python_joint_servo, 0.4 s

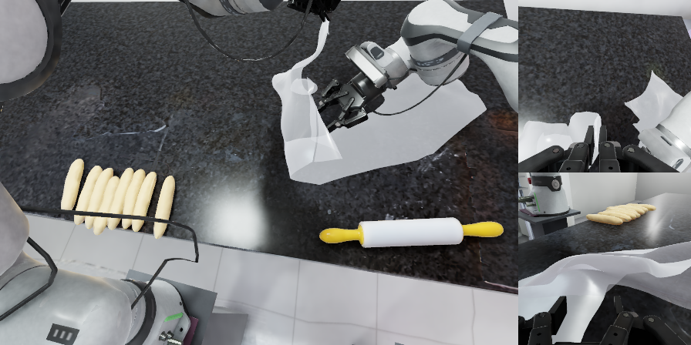R joints 156 -84 -122 -69 -3 98 -116, 549 19 57, -60 70 -39, 76 65 0, 56. L joints 2 26 -22 -104 -9 157 -4, 722 48 235, 39 -35 -85, -15 -94 31, 9. Camera 78 -15 717, 39 22 -89, 24 -96 -13
right.servo_j([2.726, -1.459, -2.132, -1.200, -0.049, 1.710, -2.031])
right.gripper.move(0.056)
left.servo_j([0.037, 0.461, -0.387, -1.819, -0.160, 2.745, -0.064])
left.gripper.move(0.009)

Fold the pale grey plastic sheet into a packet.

right.servo_j([2.726, -1.460, -2.133, -1.198, -0.047, 1.710, -2.029])
left.servo_j([0.038, 0.470, -0.388, -1.809, -0.161, 2.743, -0.060])
left.gripper.move(0.000)
